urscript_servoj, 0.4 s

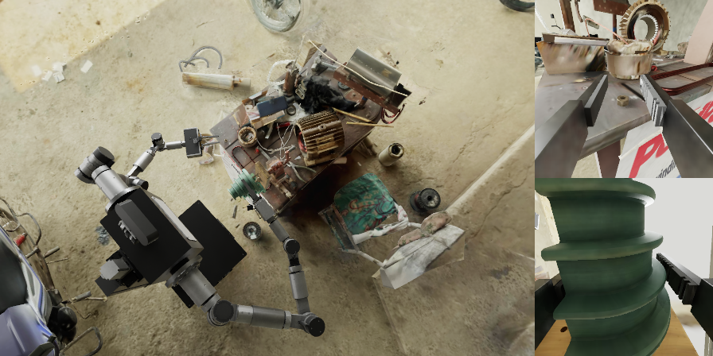R joints -24 40 18 -111 -13 -26 0, 383 -68 478, 11 99 8, -2 -8 100, 60. L joints 77 94 -118 -58 -89 57 113, 480 311 53, 84 -54 -7, -54 -84 0, 31. Camera 260 -331 1746, 16 17 -97, 73 -68 0
servoj([-0.4154, 0.6953, 0.3087, -1.9379, -0.2280, -0.4471, 0.0019]) # right
rq_move(88) # right
servoj([1.3415, 1.6405, -2.0636, -1.0154, -1.5574, 0.9923, 1.9741]) # left
rq_move(168) # left

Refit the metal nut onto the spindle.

rq_move(202) # right
servoj([1.3304, 1.6399, -2.0679, -0.9882, -1.5671, 0.9877, 2.0005]) # left
rq_move(169) # left
